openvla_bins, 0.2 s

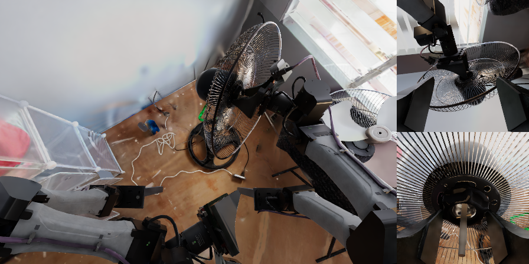R 138 -115 584, -80 -50 34, 60 -61 52, 59. L 81 168 455, 87 -40 28, -13 38 92, 87. Camera 726, -2 -27 -96

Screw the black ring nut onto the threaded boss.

128 128 128 126 127 130 255 128 128 128 128 128 128 255
